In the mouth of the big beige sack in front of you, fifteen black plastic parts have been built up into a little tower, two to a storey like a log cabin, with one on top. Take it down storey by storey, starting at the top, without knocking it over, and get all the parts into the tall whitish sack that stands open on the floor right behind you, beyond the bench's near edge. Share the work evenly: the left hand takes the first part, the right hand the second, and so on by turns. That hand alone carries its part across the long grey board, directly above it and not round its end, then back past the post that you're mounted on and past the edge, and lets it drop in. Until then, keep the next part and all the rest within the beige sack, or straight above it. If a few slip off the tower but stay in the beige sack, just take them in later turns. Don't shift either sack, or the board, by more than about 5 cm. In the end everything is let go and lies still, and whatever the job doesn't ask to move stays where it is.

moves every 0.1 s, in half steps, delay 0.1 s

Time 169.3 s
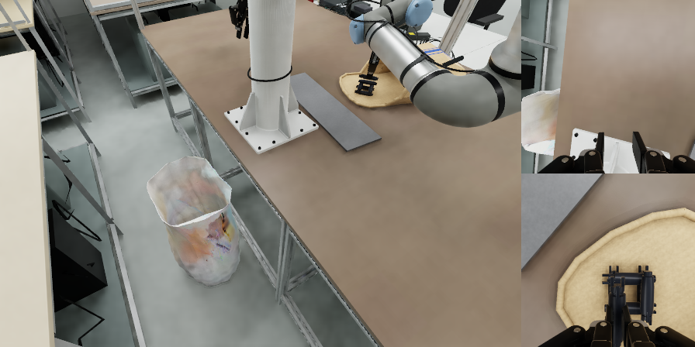C549 R607641497500600500540500592012 L480605510477597488576525560033

hold
R489506489500496500490
R458514465498484500490
R413526423498466500490
R359536372496446501490
R313534319496426501490
R342526345496436501490
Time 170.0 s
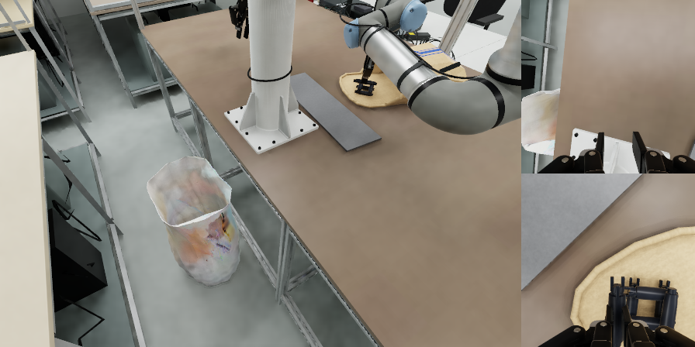C549 R598644489500600499529501596012 L480605510477597488576525560033

R322510310498422502490
R312486279498410504490
R349482318500426502490
R341456287500412504490
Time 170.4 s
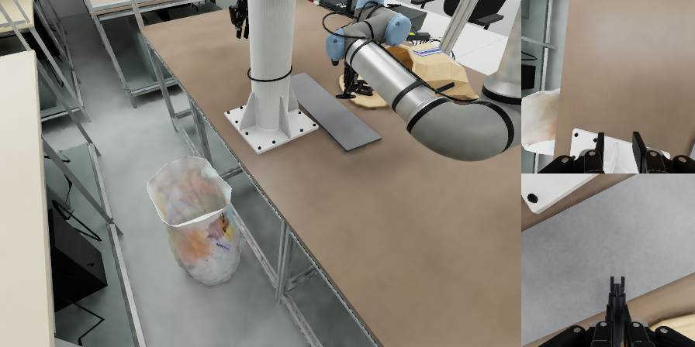C549 R577646467500600498497502600012 L480605510477597488576525560033

R345426269503402506490
R380432314503420504490
R386404300505408507490
R402380300507404507490
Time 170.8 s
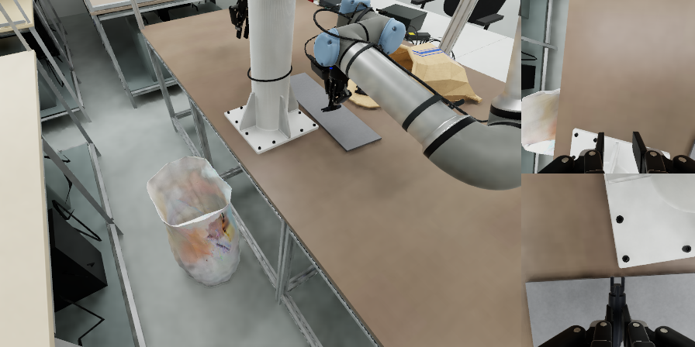C549 R559639442499600498461501592012 L480605510477597488576525560033

R416354302509396509490
R440378347507418507490
R458372366509422509490
R473378390509430509490
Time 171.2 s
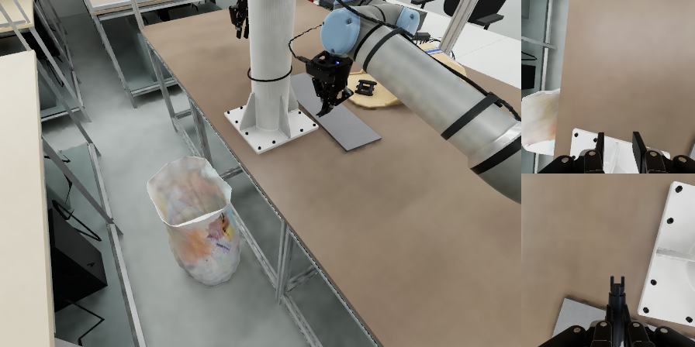C549 R548625420496600500429497571012 L480605510477597488576525560033

R483386407509436507490
R491406430507450507490
R496436455503466504490
R499460474502480502490
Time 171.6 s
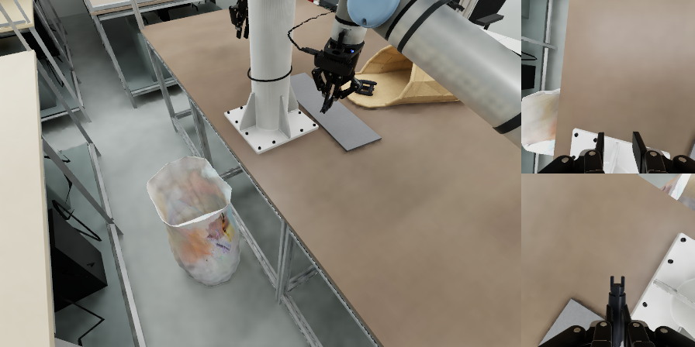C549 R545612408492600502414492550012 L480605510477597488576525560033

R500480486502488500490
R501490492
R500496496
hold
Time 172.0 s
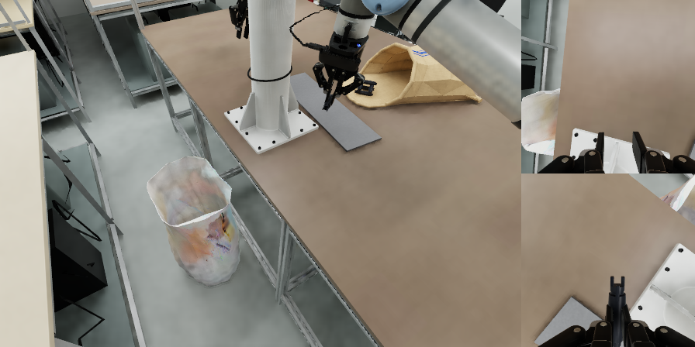C549 R545608406491600503411491544012 L480605510477597488576525560033

hold
hold
hold
R494506501
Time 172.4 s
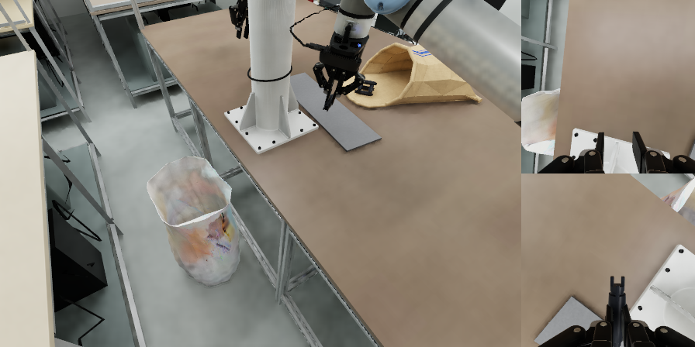C549 R545608406491600503410491543012 L480605510477597488576525560033

R471524504500500502490
R438550510
R395580517499498506490
R352608524501496506490
R307630526501496508490
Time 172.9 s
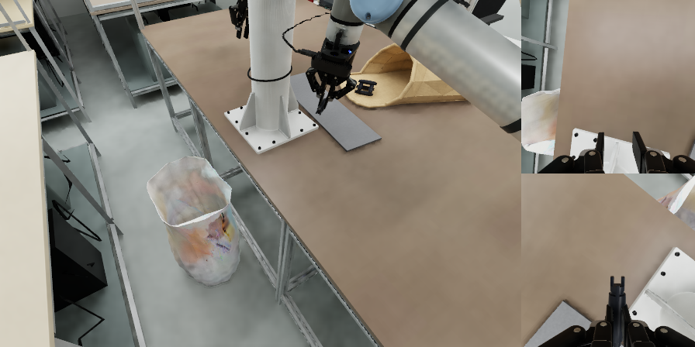C549 R539613407490599503410490542012 L480605510477597488576525560033

R267646527501494510490
R308614522501496508490
R284616519501494508490
R258614518501494510490
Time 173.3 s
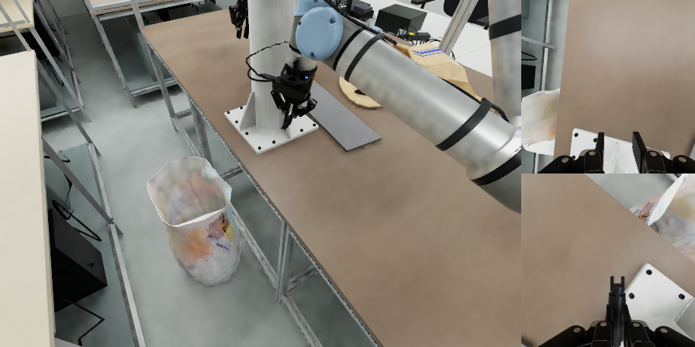C549 R515629410487599503409487540011 L480605510477597488576525560033

R303588514501496508490
R271590512501496510490
R247584507501494510490
R296564505501496508490
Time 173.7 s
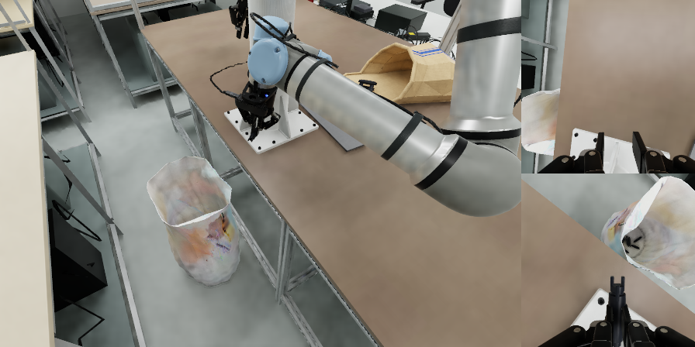C549 R489641411483598503409483538011 L480605510477597488576525560033

R272560502501496508490
R261550496501496508490
R247542493501496510490
R299530493501496508490
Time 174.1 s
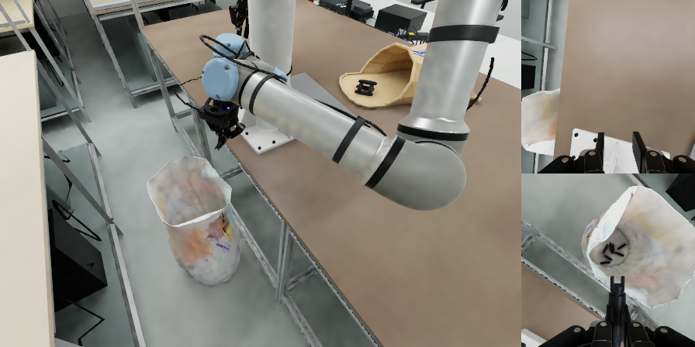C549 R462649411479598503409480536011 L480605510477597488576525560033

R307520492501496508490
R326512490501496508490
R344506491501498506490
R376502493
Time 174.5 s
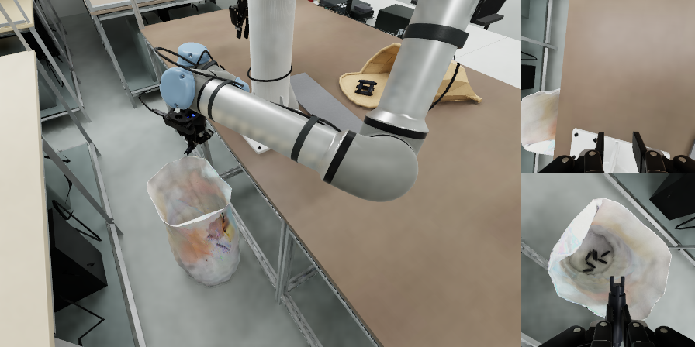C549 R438652410476597503409476534011 L480605510477597488576525560033

R416500496
R450498500
R472498500
R486498502
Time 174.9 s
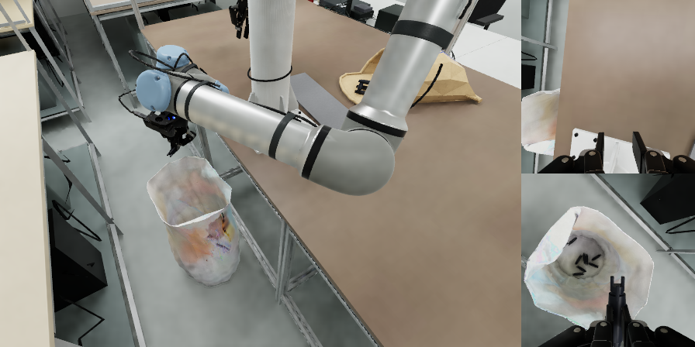C549 R426652409475597503409475533011 L480605510477597488576525560033

R492500503
R496500503
R496500501
hold
